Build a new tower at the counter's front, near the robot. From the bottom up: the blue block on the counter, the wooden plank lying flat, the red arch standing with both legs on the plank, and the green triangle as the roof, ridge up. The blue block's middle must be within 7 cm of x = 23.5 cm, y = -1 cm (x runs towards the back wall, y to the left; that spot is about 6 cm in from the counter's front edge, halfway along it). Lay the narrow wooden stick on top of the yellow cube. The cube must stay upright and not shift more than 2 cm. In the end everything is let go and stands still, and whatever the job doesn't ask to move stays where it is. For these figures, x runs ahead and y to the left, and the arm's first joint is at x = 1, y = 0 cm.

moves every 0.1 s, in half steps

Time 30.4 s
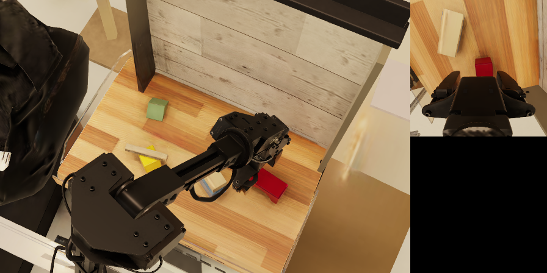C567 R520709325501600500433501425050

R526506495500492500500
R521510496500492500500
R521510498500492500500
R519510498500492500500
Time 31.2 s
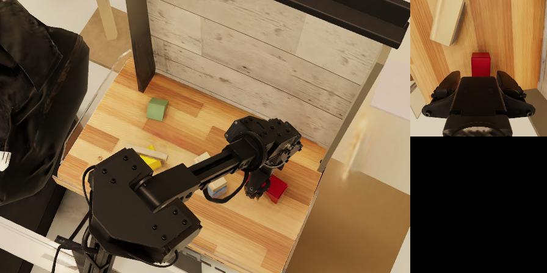C567 R523712324500600499441499419050

R510500500
R508500500
R506498499
R504500499
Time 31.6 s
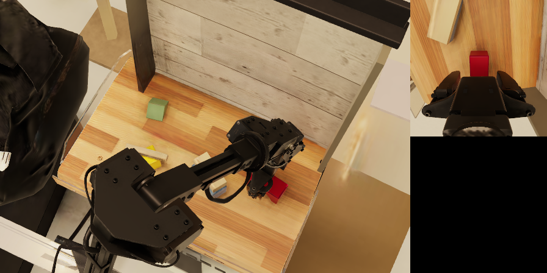C567 R524712325500600500441500419050

hold
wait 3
R500506500
R500512498
R498516500
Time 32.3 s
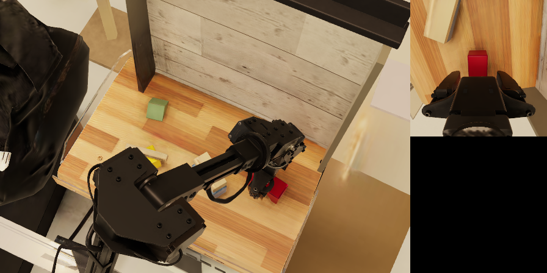C567 R525713325501600500441501419050

R497516497
R495518497
R497516497
R497518497498498502494
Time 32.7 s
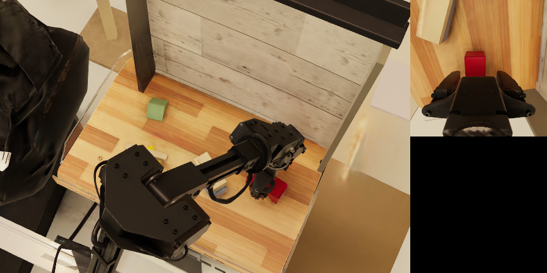C567 R526715325502600501441502419049

R495518495497498503494
R495518497
R497512497500500502474
R495506497500500502474
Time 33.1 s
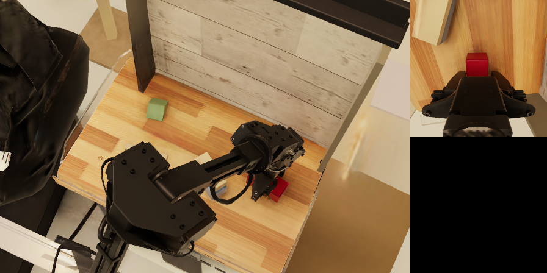C567 R526718325501600500442501418032

R497504497498500502485
R495504497498500502490
R495502497500500502490
R494502499500502502490
R497502497
R497502497
R497502497
hold
R500486500
R502470502500500498490
R493450505502510498490
